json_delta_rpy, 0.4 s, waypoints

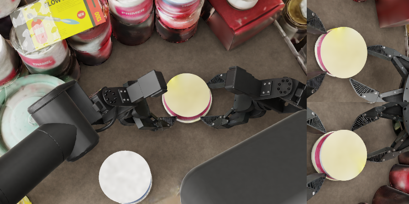R 325 -134 39, 37 54 -76, 82 -57 0, 79. L 354 -44 41, -4 -65 -76, -100 6 -1, 75. Camera 105 100 1107, 24 -10 -96, -40 -92 0

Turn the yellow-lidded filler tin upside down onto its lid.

{"right": {"position": {"x": 0.0, "y": 2.1, "z": -1.8}, "rotation": {"roll": 0.1, "pitch": -0.1, "yaw": 0.2}, "grip": 0.69}, "left": {"position": {"x": -7.8, "y": -2.9, "z": -3.3}, "rotation": {"roll": -0.2, "pitch": 0.6, "yaw": -0.7}, "grip": 0.69}}
